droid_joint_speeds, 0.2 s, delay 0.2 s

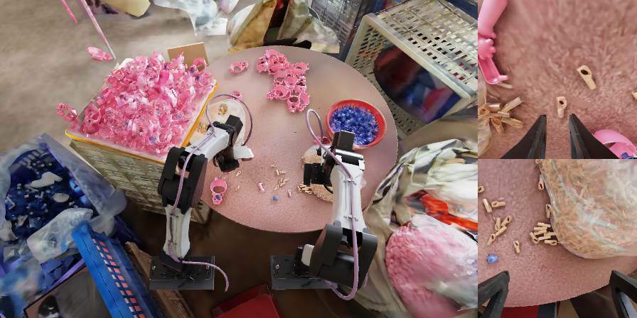R joints -17 77 59 -58 -3 -10, 261 -268 139, 25 -2 -97, -10 -100 -1, 89. L joints -22 120 86 -56 0 46, 361 53 34, 0 0 -100, -93 -37 0, 20. Camera -101 -11 975, 47 2 -88, -1 -100 -2

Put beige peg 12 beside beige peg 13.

[0.00, 0.00, 0.00, 0.00, 0.00, 0.00, 0.00, 0.00, 0.04, -0.07, 0.10, 0.00, 0.00, 0.77]
